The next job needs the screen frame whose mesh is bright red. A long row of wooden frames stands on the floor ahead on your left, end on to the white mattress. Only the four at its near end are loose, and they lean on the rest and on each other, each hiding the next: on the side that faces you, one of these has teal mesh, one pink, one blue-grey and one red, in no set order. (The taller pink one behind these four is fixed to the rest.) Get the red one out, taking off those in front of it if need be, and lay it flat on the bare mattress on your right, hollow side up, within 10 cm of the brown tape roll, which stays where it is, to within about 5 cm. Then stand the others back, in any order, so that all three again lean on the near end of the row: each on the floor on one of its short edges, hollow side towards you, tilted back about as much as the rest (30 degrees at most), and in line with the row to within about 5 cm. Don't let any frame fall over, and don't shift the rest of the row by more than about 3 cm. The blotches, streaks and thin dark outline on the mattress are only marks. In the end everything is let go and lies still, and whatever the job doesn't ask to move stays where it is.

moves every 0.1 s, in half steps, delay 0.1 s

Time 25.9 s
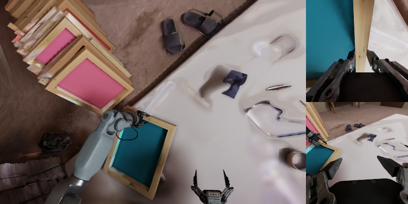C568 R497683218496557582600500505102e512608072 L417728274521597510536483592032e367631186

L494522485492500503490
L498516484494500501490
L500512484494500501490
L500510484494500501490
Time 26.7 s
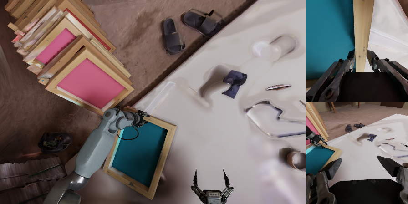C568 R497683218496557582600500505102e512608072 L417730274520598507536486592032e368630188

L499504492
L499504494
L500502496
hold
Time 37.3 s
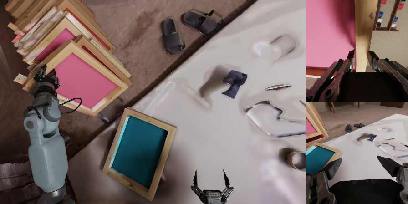C568 R497683218496557582600500505102e512608072 L334625327458532585481406527032e360633179

L492468503506498503490
L492468503506498503490
L494474503506500503490
L496484500
L498494500
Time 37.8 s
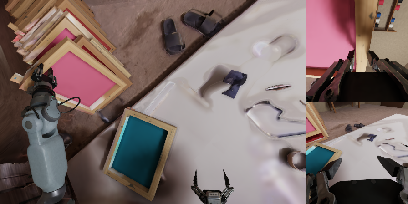C568 R497683218496557582600500505102e512608072 L333622328457529585482405524032e360633179

hold
hold
L505502493498502498490
L513502487498504498490
L530502475496510496490
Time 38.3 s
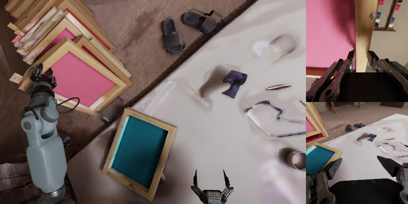C568 R497683218496557582600500505102e512608072 L334621327458530585482405524032e359633178

L540504464494514497490
L544504455494516497490
L543504451493518495490e491512455
L539506450493516495490e491510455
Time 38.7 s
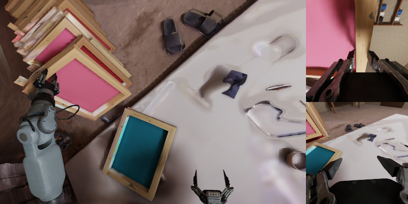C568 R497683218496557582600500505102e512608072 L342623320467535588482407531032e357634172

L533506448493514495490
L531508447492516497490
L526506443492514497490
L526508443492514497490
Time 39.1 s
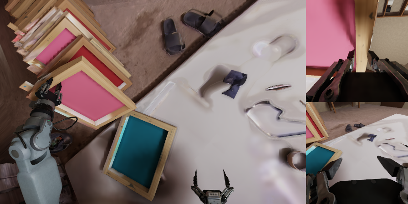C568 R497683218496557582600500505102e512608072 L349625309479541588483409538032e354636163

L530510445492514497490
L530512443492514497490
L532512442492514497490
L532512442490514497490
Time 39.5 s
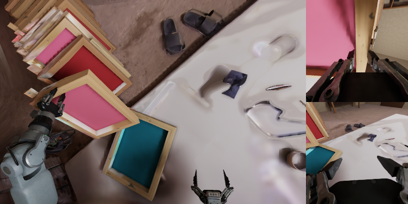C568 R497683218496557582600500505102e512608072 L356627296490548587486413546032e350636153

L534514444490514497490
L538514444490514497490
L540516441490514497490
L540516441492514497490
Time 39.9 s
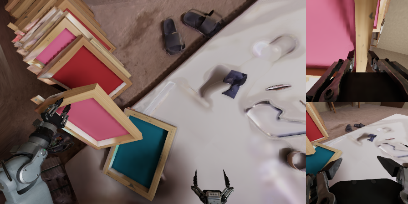C568 R497683218496557582600500505102e512608072 L364630285500554584489416554032e348635145

L540516443492514499490
L542518443490514499490
L542518443490514499490
L545520445490514499490
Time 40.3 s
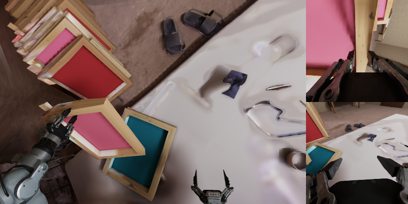C568 R497683218496557582600500505102e512608072 L372632274508559580494420559032e347634138

L545522445490514499490
L549526449488516497490
L549530451488518499490
L548532455488520499490e473482477
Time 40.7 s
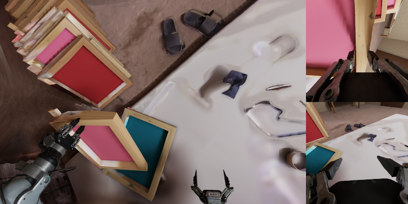C568 R497683218496557582600500505102e512608072 L380636265516564576500423564032e345633133

L550536455488520499490e468478481
L548540459488520501490
L550540461488522501490
L552542458488522501490
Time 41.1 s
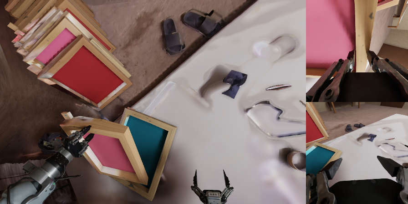C568 R497683218496557582600500505102e512608072 L390642257527569567512428569032e340629130

L550544457488522501490
L552544454486520499490e474482497
L550544455486520501490e470480501
L545546465486518503490
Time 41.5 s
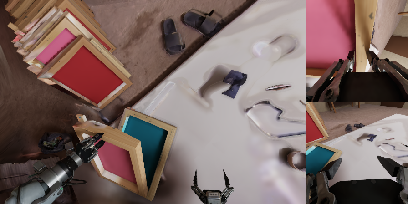C568 R497683218496557582600500505102e512608072 L399648250534573559521433571032e337627130

L542550478486514503490
L533554505482508504490
L524558522481504506490e494506581
L522556534481500506490e493500587
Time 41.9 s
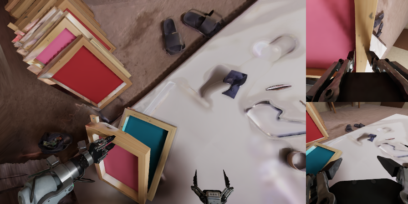C568 R497683218496557582600500505102e512608072 L406657248536580549529441575032e336628138

L518562534481500506490
L517564532479500506490
L515566531479500506490e510498579
L515568529479500506490e504490578
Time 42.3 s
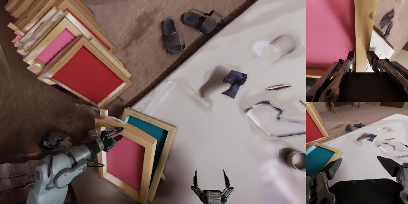C568 R497683218496557582600500505102e512608072 L410668256532586539532452582032e338629154

L511570527479500508490
L512572523479500506490
L514572521479500506490e521494564
L510572519479500506490e515486567
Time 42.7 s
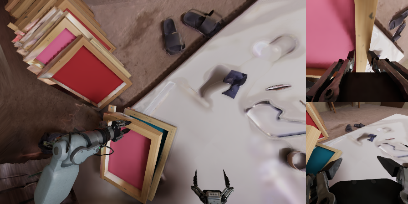C568 R497683218496557582600500505102e512608072 L413680263528592528534464587032e342628168

L508574517479500508490
L507576513479500508490
L509576511479500506490
L505578510479500506490e530486557
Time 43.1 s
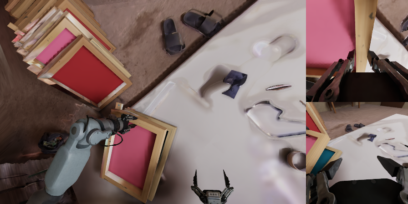C568 R497683218496557582600500505102e512608072 L415695269523596515536478591032e348626182

L505580508479500508490e528482559
L502580504479500508490
L502574500481500508490
L498552496486498505490
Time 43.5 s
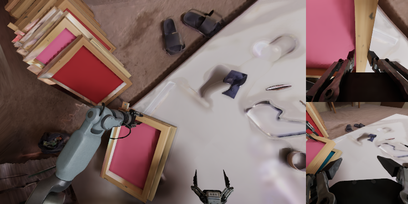C568 R497683218496557582600500505102e512608072 L416708272519598503537491593032e355624192

L497544494488500505490e519488528
L499544492488500503490e517484532
L499540492488500503490
L497536492490500503490
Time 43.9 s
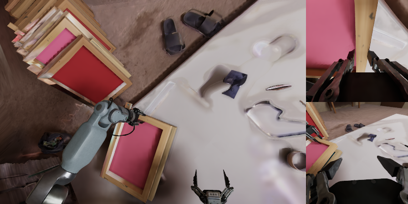C568 R497683218496557582600500505102e512608072 L416715272517599497536497593032e360622197

L499530490490500503490
L499520490494500503490
L497518490494500503490e501488514
L497522490494500503490e504486518
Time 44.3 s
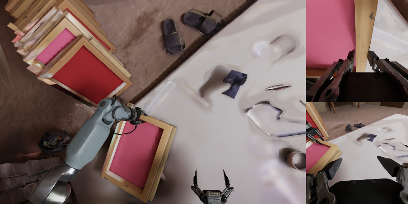C568 R497683218496557582600500505102e512608072 L417718273516599494536500593032e363621200

L495524490494500503490
L497524490494500503490
L499520490494500503490
L499516490
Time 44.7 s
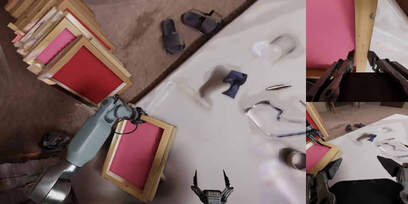C568 R497683218496557582600500505102e512608072 L416720273515599492536502593033e364619202

L499510490
L499508490
L499508490
L499508490
L499506490
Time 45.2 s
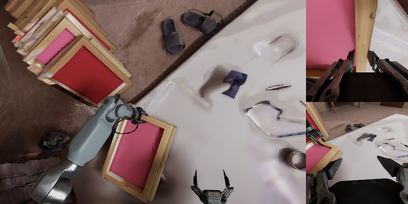C568 R497683218496557582600500505102e512608072 L416721273514599491536503593033e365619203

L499506492
L499504494
L500502496
hold
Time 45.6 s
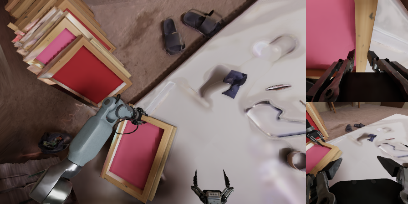C568 R497683218496557582600500505102e512608072 L416722272514599491536504593033e366619203

hold
L500500498498500500532
L500498500500500500532
L500496502500500500527
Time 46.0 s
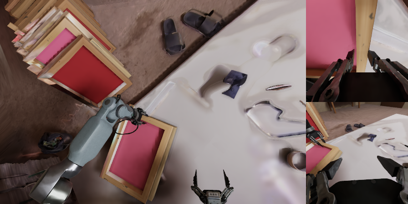C568 R497683218496557582600500505102e512608072 L416722271514599490536504593045e366620203

L500498502500500500510
hold
hold
hold
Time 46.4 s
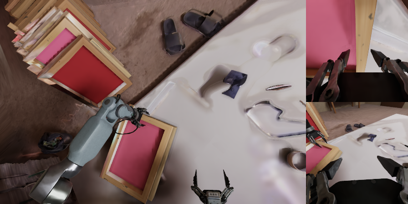C568 R497683218496557582600500505102e512608072 L416722272514599490536504593063e365619203

hold
L498484502
L496468502
L485438512504498500505
L480418516506496499505
L472416523512494501506
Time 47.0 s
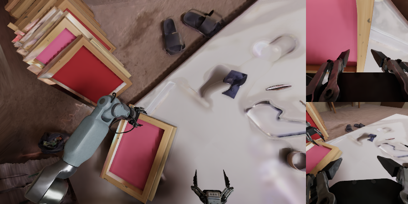C568 R497683218496557582600500505102e512608072 L414714272513599490535504593066e361618202

L470422525516494500500e437476493
L461438526518490500505e432476485
L453450529523488504500
L455458527524486503500
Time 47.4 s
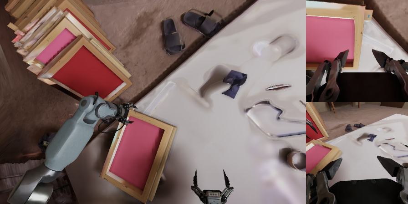C568 R497683218496557582600500505102e512608072 L406699277512599502528494596072e348614199

L454460525524486501500
L450458525524486501500
L449456528524486503500
L451458527524486503506
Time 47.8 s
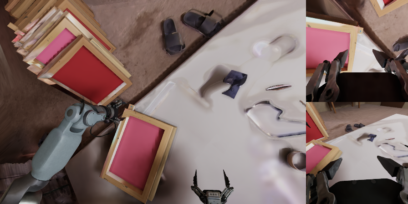C568 R497683218496557582600500505102e512608072 L395691283509597521518478596073e338612192

L451458527526486503506
L448458526524486503507e460488466
L450458525524486501500
L449458528524484501500
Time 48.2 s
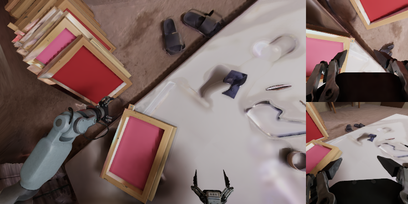C568 R497683218496557582600500505102e512608072 L385683289503592538509461592080e330611186

L448460526524484503500
L448458526524486503500
L448458526524486503500e492516461
L444458526524484503506e500522460
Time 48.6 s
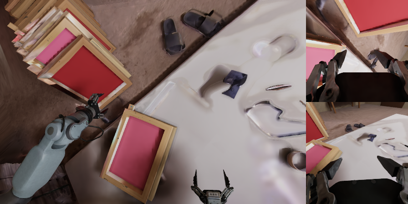C568 R497683218496557582600500505102e512608072 L372674296495583556500444583081e325610178

L450460525524484499506
L448458526524484501507
L442458526523484504500
L444458526523484504500e517532468
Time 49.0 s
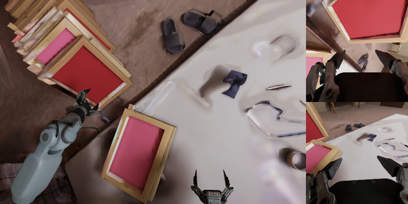C568 R497683218496557582600500505102e512608072 L364667300488573567492432573089e325613172

L442456526524484503500e526542465
L450462523524484501500
L444460524524484503500
L444460524524484501506e536538476
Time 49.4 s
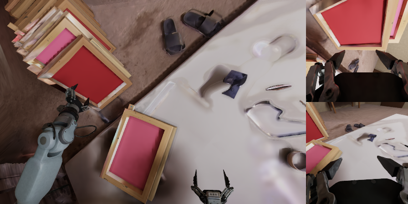C568 R497683218496557582600500505102e512608072 L353658306479560577487420559090e329619167

L442462524522484502506e548546477
L444466522522482502507
L440460524524482503500
L444464524522484502500e552536495
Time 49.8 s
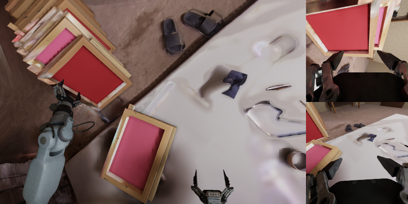C568 R497683218496557582600500505102e512608072 L342649312469545584483411542097e336626164

L444466522520484502500e564540497
L457480513514488501500
L469486507510492501500
L482492504506496501500e526514499
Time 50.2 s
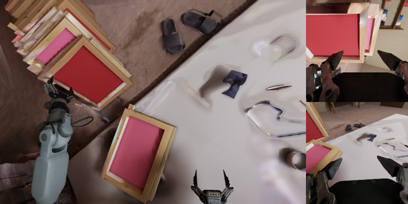C568 R497683218496557582600500505102e512608072 L334643316461534586481406528098e345632163

L494500501e524512499
L494502499
L494500499
L496500498
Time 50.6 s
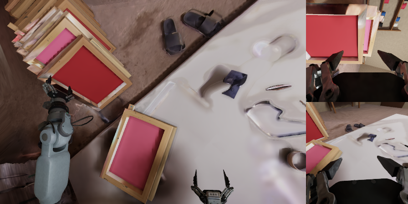C568 R497683218496557582600500505102e512608072 L333643316460532586481405526098e348633163

L496498498
hold
hold
hold
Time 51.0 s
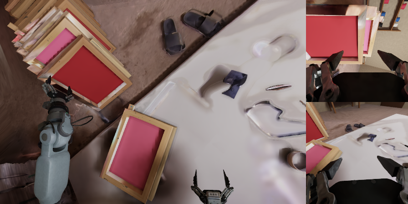C568 R497683218496557582600500505102e512608072 L332642316460532586481405526098e348633163

hold
L493502509500502498500
L486504518500504498500
L469506533500510496491
L459510547499514494491e497492524
L445510550499514494484e493488531
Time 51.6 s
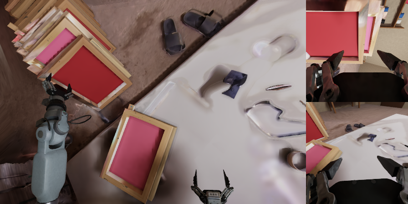C568 R497683218496557582600500505102e512608072 L330644321466533588481406528094e346632166

L449516552499514490489
L449516552499512492484
L453514551499510494489
L471512533500506496493
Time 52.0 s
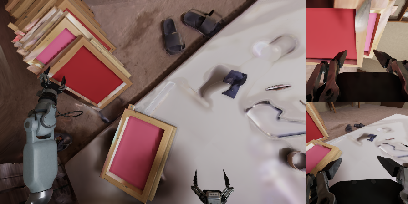C568 R497683218496557582600500505102e512608072 L321646332478535591479407531076e344628173

L479512530500502498488
L487514533500502498490
L489514533500502498493
L495512527
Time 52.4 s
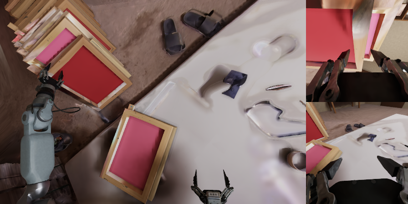C568 R497683218496557582600500505102e512608072 L317648338481535592479407531063e344625180

L498510522500500500491
L500508520500500500492
L500508516500502500495
L499506514
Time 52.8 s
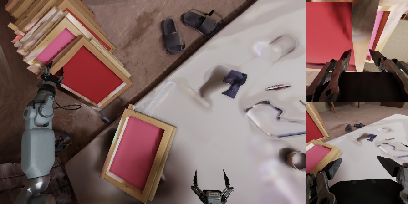C568 R497683218496557582600500505102e512608072 L316650342481536592478408531055e345623184

L497506514
L500506516
L501506514
L503504508
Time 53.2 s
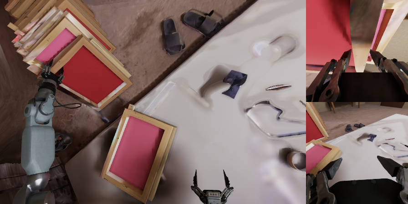C568 R497683218496557582600500505102e512608072 L315651345482535592479408531054e345622187

hold
hold
hold
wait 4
L500500500500500500460
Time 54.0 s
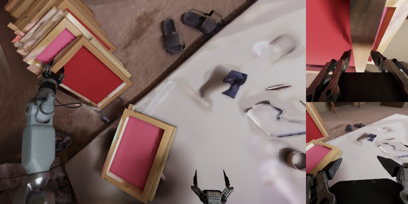C568 R497683218496557582600500505102e512608072 L315652346482535592479408531054e346622188

L500500500500500500460
L500500500500500500460
L502504498498500498468
L500504498498500498468
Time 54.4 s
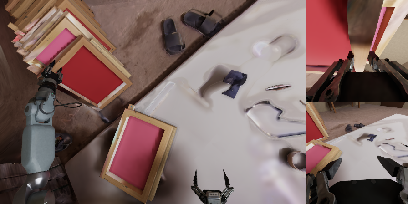C568 R497683218496557582600500505102e512608072 L315651346482535592479407531032e346622188

L500502498500500500468
L502490496
L503478494
L509446487504500502490
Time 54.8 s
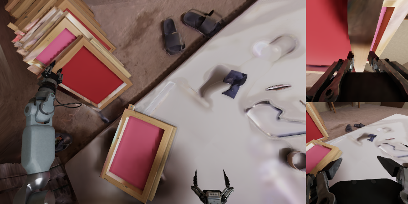C568 R497683218496557582600500505102e512608072 L316651345482537591478408533032e345622186

L510410485509500505490
L512370485515500506490
L512346483517500506490
L516344480517500506490
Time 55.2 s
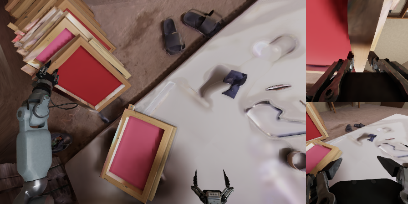C568 R497683218496557582600500505102e512608072 L319639340481535592480407531032e343623182

L516348478517500506490
L518352478515500508490
L514358476515500508490
L510386483515500505490
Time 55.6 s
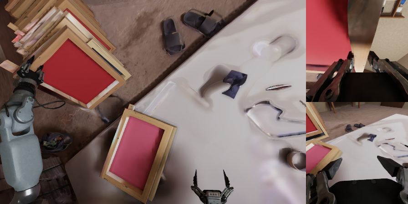C568 R497683218496557582600500505102e512608072 L323617335480529594484405526032e339623179

L505414489512500503490
L500448496508498503490
L494462499506498501490
L494468501
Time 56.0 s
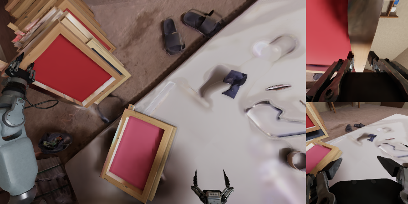C568 R497683218496557582600500505102e512608072 L324607333479526594486404523032e338622178

L496468500506500501490
L494466501506500501490
L494466501506500501490
L494472503
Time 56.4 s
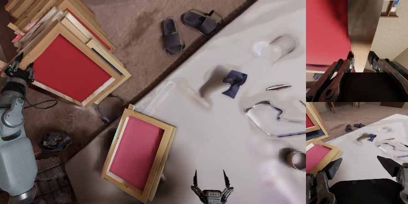C568 R497683218496557582600500505102e512608072 L324606333480525595486404522032e338622178

L498484502
L500492500
L498496500
hold
